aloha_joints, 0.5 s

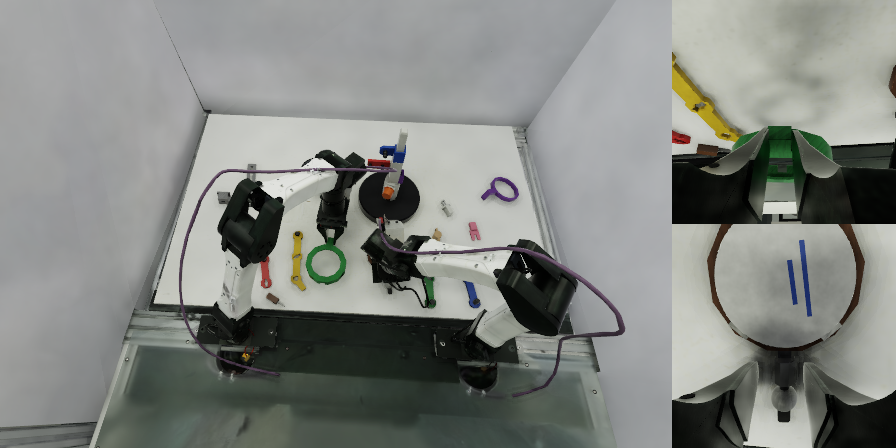R joints 57 91 47 -31 17 47, 175 -82 18, 38 5 -92, 13 -99 0, 39. L joints -38 117 93 -70 4 -30, 253 80 74, -10 0 -99, -12 -99 1, 18. Camera -159 42 930, 47 3 -88, 6 -100 0
[-0.661, 2.047, 1.619, -1.226, 0.063, -0.525, 0.19, 1.003, 1.585, 0.819, -0.541, 0.291, 0.817, 0.41]

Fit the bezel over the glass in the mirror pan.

[-0.661, 2.049, 1.619, -1.222, 0.063, -0.525, 0.00, 1.003, 1.581, 0.821, -0.546, 0.290, 0.809, 0.00]
